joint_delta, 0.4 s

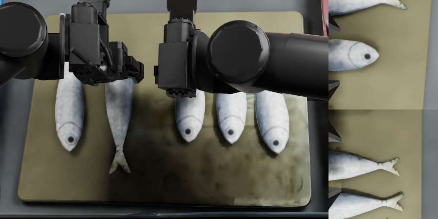R joints -77 -16 96 -88 -147 11 -75, 446 40 878, 22 0 -97, -1 -100 0, 68. L joints -69 46 -82 -89 145 40 70, 456 178 864, 10 -2 -99, 5 -100 2, 73. Camera 153 -2 1624, 30 11 -95, 3 -99 -10

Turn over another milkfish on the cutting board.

R467498526487469484510500 L501497499504496500502501
